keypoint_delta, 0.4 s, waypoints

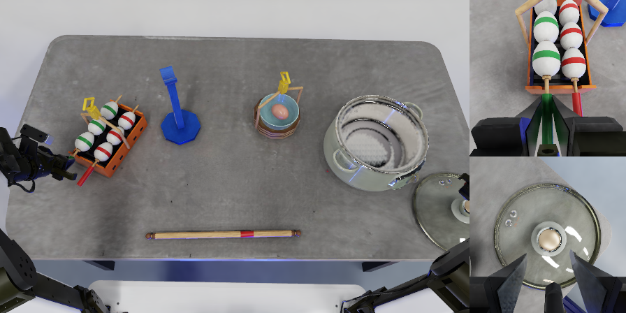R 602 747 248, 23 95 19, 64 -1 -77, 57. L -414 763 371, 23 81 54, 91 2 -42, 13. Camera 852, 2 89 45, 100 -2 0

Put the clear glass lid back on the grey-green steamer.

R505510502498500504503500496 L501501499496497505519499495
